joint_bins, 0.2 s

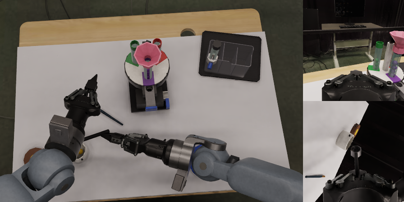R joints -21 57 -55 85 -76 -1 20, 438 152 99, 35 93 -15, -41 29 87, 10. L joints 21 -28 41 -112 -69 2 -31, 576 162 181, 88 -30 -38, -32 -95 0, 0. Camera 175 44 1147, 32 -2 -95, -7 -100 0

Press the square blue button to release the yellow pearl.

128 128 128 129 129 128 128 0 128 128 128 128 128 128 128 0
